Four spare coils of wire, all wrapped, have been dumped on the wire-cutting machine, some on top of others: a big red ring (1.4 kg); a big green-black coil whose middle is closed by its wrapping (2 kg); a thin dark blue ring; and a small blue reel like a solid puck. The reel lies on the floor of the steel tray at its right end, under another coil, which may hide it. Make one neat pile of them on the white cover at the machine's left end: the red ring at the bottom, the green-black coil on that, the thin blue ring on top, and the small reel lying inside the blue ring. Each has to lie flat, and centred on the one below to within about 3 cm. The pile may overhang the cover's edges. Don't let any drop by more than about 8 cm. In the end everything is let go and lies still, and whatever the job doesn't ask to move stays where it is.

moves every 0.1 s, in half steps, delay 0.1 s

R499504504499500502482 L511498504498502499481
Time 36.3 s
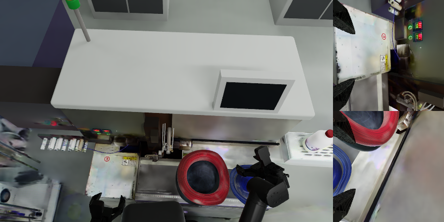C562 R595792332475581553590500543095e565753232 L434799296509561579599501488095e425723166

R498506506499498504482 L523498508496504499481
R495508509499498504484e532492494 L529494514498504499484e458512517
R497508509499498504492e539490491 L528494516498504499492e446512521
R499510504 L533494514496508499500
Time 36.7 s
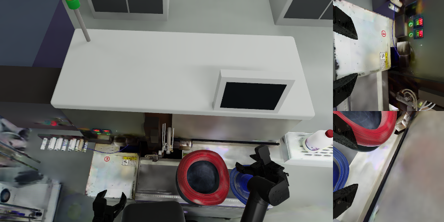C562 R594793334472580553590502544078e568753232 L437799297510562577599500487076e421725168

R499510504497498501500 L533492514497506497500
R495510507e526492499 L529492514e471516522
R497508509499498504500e532490499 L529494514499504497500e465516526
R499510504 L531496513496506499500
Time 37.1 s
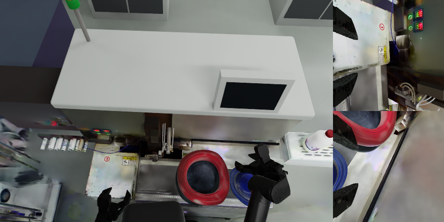C562 R594794336470580552589504545077e572752232 L443798299514564575599498484076e416728172

R498510506497498503500 L531494515496506499500
R495510509 L531492515
R497508509499498504500 L529492514499504497500e484520526
R494508511499498504500e521492505 L529494513497504497500e481522529
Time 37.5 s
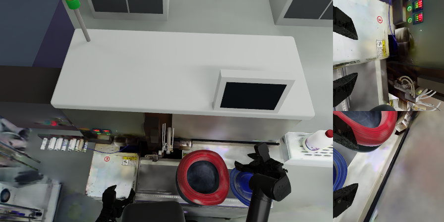C562 R593796336468580550589507545077e575751233 L449797302517566573598496481076e414732177

R495506509499498504500e524490504 L526494516498506499500
R499508504497498503500 L529494514498506499500
R498512506 L529494514496504499500
R497510509499498504500 L531492515497504497500
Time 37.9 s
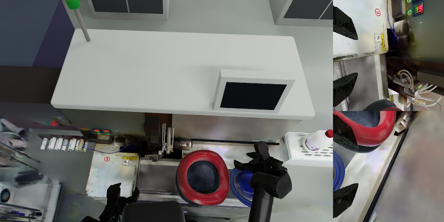C562 R593798338465580549588510546077e577749234 L454797303520568571597495478076e412736182

R494508511 L532490518499504497500e498524531
R497506509499498504500 L531494515498504499500e495522532
R494508511e514494509 L529494514498506499500
R497508509499498504500 L528496512497504497500
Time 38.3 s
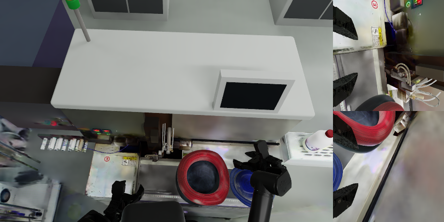C562 R592800340463579548587513547077e578749236 L460796306522569568597494475076e413741188

R498508506 L527496514497504497500
R495508507497498503500 L529496514496504499500
R492508510498498506500 L529494514496504499500
R494506511 L531494515e502520537
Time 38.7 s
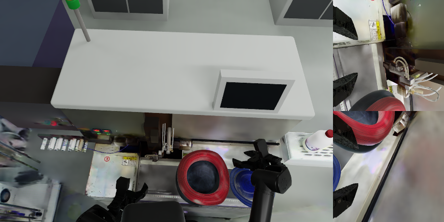C562 R591802341460579546586516548077e580748238 L466796308526571565596491472076e416746194

R497506509499498504500 L529494514498504499500e497518537
R495508509 L525498513496506499500
R497506508499498504500 L525496513
R495504507 L518496510
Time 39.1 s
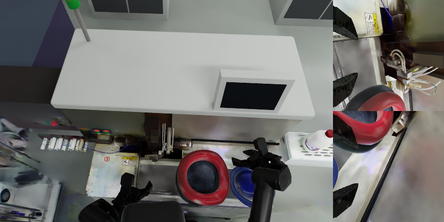C562 R590803343458579545586518548077e580748240 L470795310528572563595490470076e417749200

R498504506 L517498506498504499500e496508524
R495504507499498502500 L517498506e492510529
R496506505 L513498511497504501500
R496504505 L516500508
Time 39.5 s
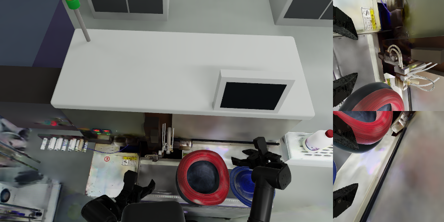C562 R590804344456578544585520549077e580748242 L474795312530573561594489468076e417751205

R496504505499498502500 L514498509
R496502505 L513500505499502497500e491504518
R498502506 L511500504e486504523
R497502503499498502500 L506500508
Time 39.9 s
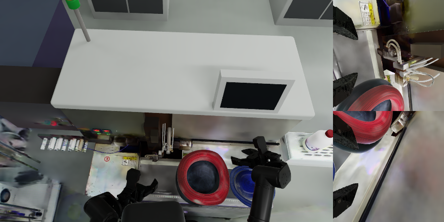C562 R590805344456578544585521549077e580747243 L477794313531573560594487467076e418752208

R497502503 L509498505497502501500
R499502504 L509498503
R497502503 L508496507e484502520
R497502503499500502500 L507500505e476498519
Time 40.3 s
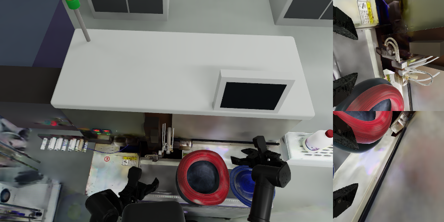C562 R589806345455578543584521550077e581747244 L479794314531574559593487467076e418753211

R499502504 L504502506500502500500
R498502506 L509500503
R497502503499498502500 L509500503
R497502503 L511500504498502499500e490502522
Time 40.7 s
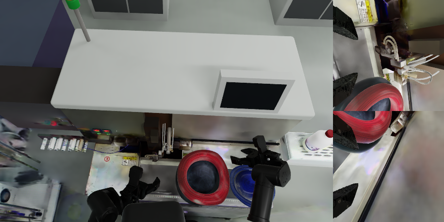C562 R589806345454578543584523550077e581747245 L480794314532574559593487466076e416753214

R499502504 L509500503e485500524
R499502504 L504500508
L503500503
hold
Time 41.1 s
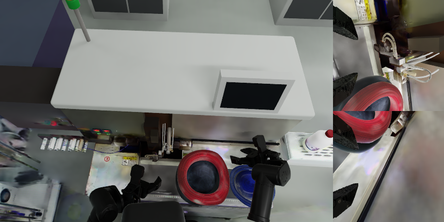C562 R589807346453577543584523550077e581747245 L482794315532574558593487466076e415753217

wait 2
Re528488493
Re552474485
R506502494e564464480
R502502494e565458483
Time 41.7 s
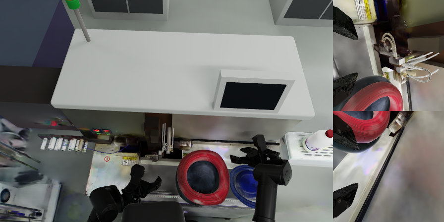C562 R588806347452576544583524550077e588743243 L482794315532575558593486466076e415753217

R507506492e569452486
R512510489495500496500e572444487
R510510489495500496500e573436492
R507508492e573430496
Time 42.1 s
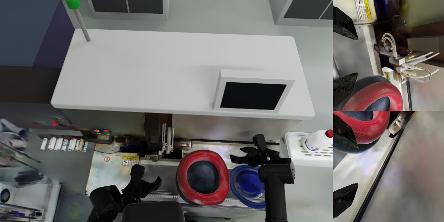C562 R588806347452576543583523551077e596737242 L482794315532575558593486466076e415753217

R503506492e577418500
R505506493e581406505
R509504493e579398511
R512504491e574394518
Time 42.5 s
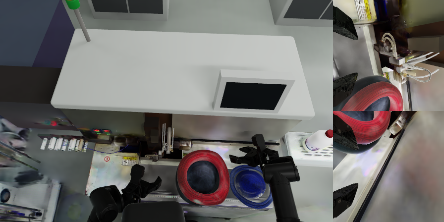C562 R587806347451577542582523552077e604729242 L482794315532575558593486466076e415753217

R515504493496506499500e565392525
R522504491496508499500e558392529
R529504491494510498500e549392534
R539504491495512496500e540396537
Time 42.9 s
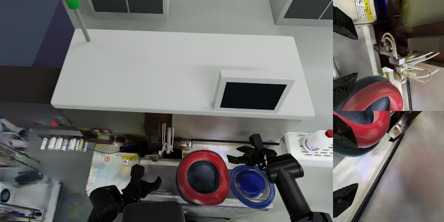C562 R583806347448576540579524556077e613715247 L482794315532575558593486466076e415753217

R547500493498516495500e531402539
R554498496498518495500e523412536
R553486506501518498500e518412538
R562484509501522498500e515422529
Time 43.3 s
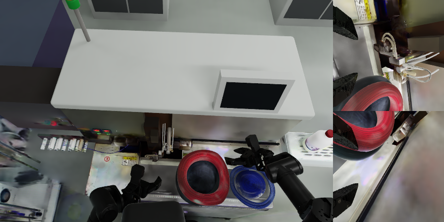C562 R580808345448577537578524558077e616705254 L482794315532575558593486466076e415753217

R568486507501524498500e513436517
R571488504501526498500e513448507
R571490504500526500500
R571490504500526500500
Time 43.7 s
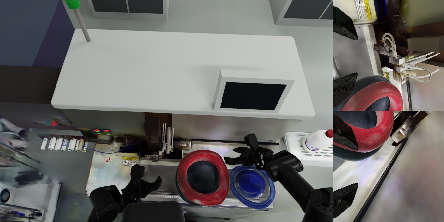C562 R580808345448578536577524559077e616700257 L482794315532575558593486466076e415753217

R568490505502526501500
R565494502502526501500
R563496501500526500500
R564496499500526500500
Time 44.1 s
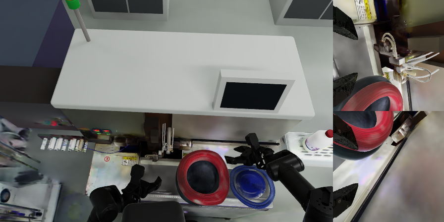C562 R581807346448577537577524559077e616699258 L482794315532575558593486466076e415753217

R566496500500526500500
R542494500499520502500
R520494503501514504500
R506496502501508504500
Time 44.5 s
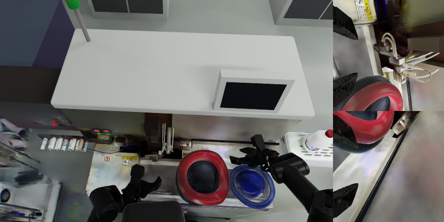C562 R588807346453578541582522553077e617697256 L482794315532575558593486466076e415753217

R504500499
R504500499
R504500501
hold
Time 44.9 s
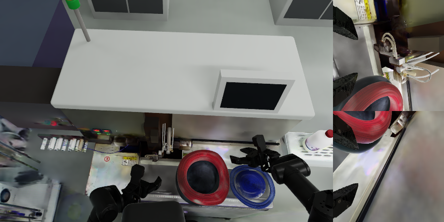C562 R589806346453577542583523551077e618697256 L482794315532575558593486466076e414753217

hold
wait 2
Le475494517
Le449488529
L495502502e438482537
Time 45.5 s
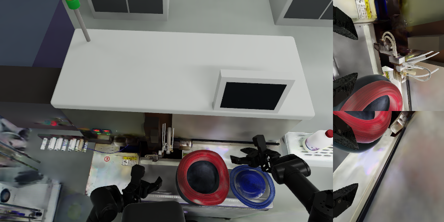C562 R589807346453577542583523550077e618697256 L482794315533574558593486466076e412753219

Le437478541
Le433472546
L494504498e429468551
L492506497e429462556
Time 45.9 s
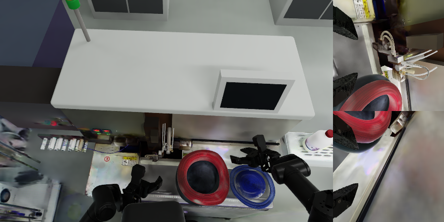C562 R589807346453577542583523550077e618697256 L483793316534574559592486465076e402749225

L491508497e431458558
L489508496e432454561
L486508497e437450565
L485508499e441446566
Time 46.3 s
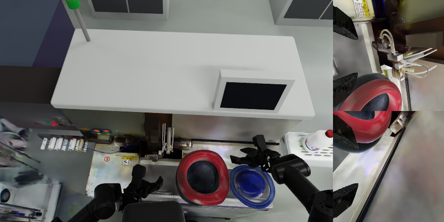C562 R589807346453577542583523550077e618697256 L484793315534573559592486464076e392744234

L484508498e446444568
L484508498e451440567
L481510500e456438569
L481510500e462436571
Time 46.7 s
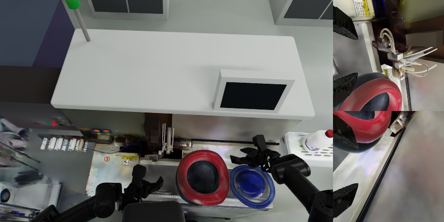C562 R589807346453577542583523550077e618697256 L484793315534574558592486464076e385736244

L480508502e466434571
L480508502e476444557
L480508503
L482506502
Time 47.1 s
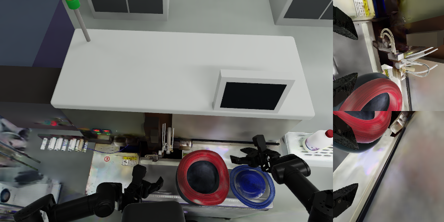C562 R589807346453577542583523550077e618697256 L484793315534574558592486464076e381729253

L487504500
L492504499
L496504499
L497504497
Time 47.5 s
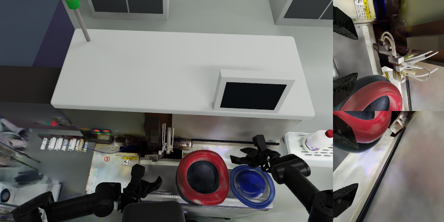C562 R589807346453577542583523550077e618697256 L482793315533574558593486465076e380727255

hold
hold
hold
hold
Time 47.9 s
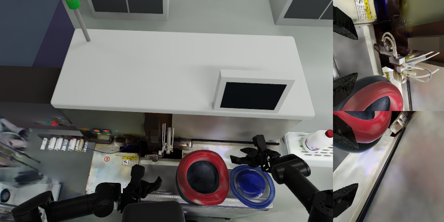C562 R589807346453577542583523550077e618697255 L482794315533574558593486465076e380726256

R500494489498506499500 L509498503
R497486480496512499500 L520498505497500501500
R497482471494514498500 L526498505
R497480473496514499500 L525496509
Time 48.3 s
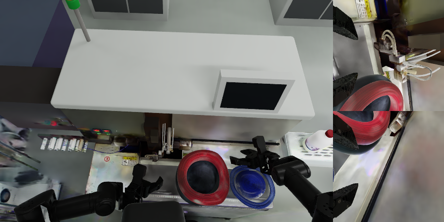C562 R588805343457579544587524543077e619694253 L485794316532575557593487466076e382728258

R496480475498512499500 L525496509
R498488480498508499500 L519496507
R499488478496510499500 L520498505498502499500
R498486476496512501500 L520500505
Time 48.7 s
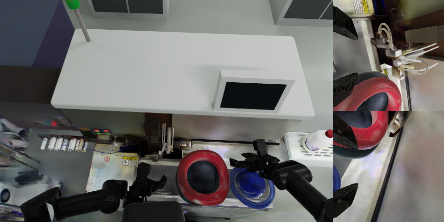C562 R588802340460580546590524537077e621691248 L488793316532576557593486466076e385730260

R497482473496512501500 L525496509
R499482472494514498500 L525496509499500502500
R497482473494514498500 L525496507
R498486482498508499500 L519496507
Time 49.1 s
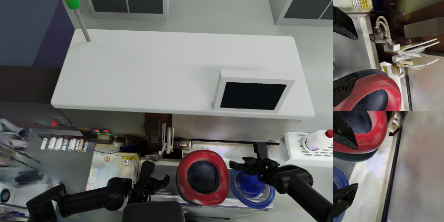C562 R587799334466582547594524525077e622686244 L493793318532577556593487466076e389732263

R498486482498508499500 L518498504
R497486478496512499500 L521498505497500501500
R493486472496514499500 L527496507
R494486470496514499500 L526496511
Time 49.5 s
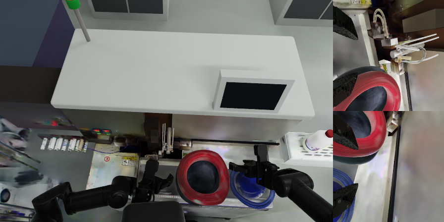C562 R586796331471583548596524517077e623683240 L497793319531577555593487466076e393733265

R494486468494512498500 L525498507
R497490478496508499500 L518498504
R494492481498508499500 L518498504499500502500
R491492478496512499500 L520500505
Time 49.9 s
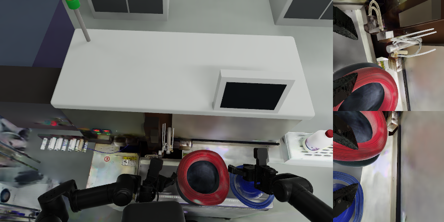C562 R585794327475584549597523509077e623680237 L500792320530578555593487466076e397735268

R488492468494514500500 L528496506
R487490470496514499500 L525498507497500501500
R490492469496514499500 L525498507
R491496478496508501500 L517498506
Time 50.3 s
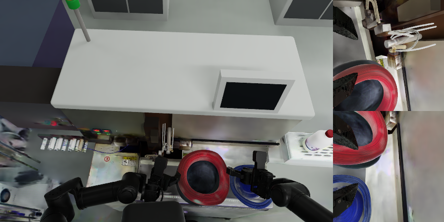C562 R583792321481586548597523498077e623678234 L505792321530579554593488467076e402736270

R490498480496508499500 L517500506
R486496478496512499500 L519500507
R480496472496512501500 L525498509
R483498471496512499500 L525498509
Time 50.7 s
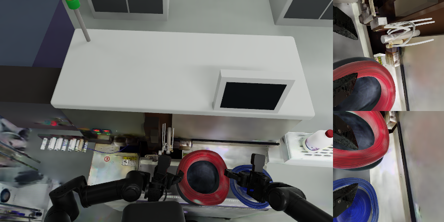C562 R581792318486587548597522490077e623677233 L509792323530578554593488467076e406737272

R483498471496514499500 L525500509
R485500476496508501500 L517500506
R486500478496508501500 L515500505497502501500
R487498476496512499500 L519500507
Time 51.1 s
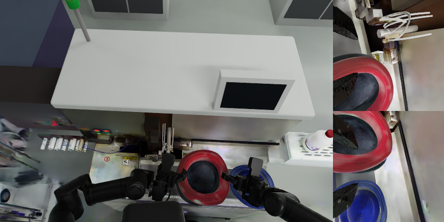C562 R578791314490588547596521481077e623676232 L512792324530579553593488466076e410737274

R480498472496512501500 L523498512
R482500472496510501500 L520500509
R485500478496510499500 L518500509
R486500478496508499500 L516500508
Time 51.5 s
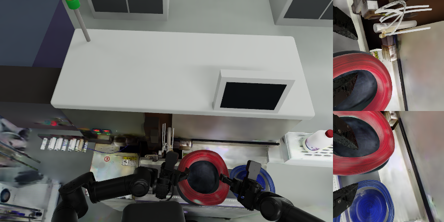C562 R576791310494589545594519473077e623676231 L515792326530579553593488466076e413737275

R484500484497506501500 L513500505
R486500485497506501500 L511500504
R486500485496506501500 L513500505
R486500485496506501500 L513500505
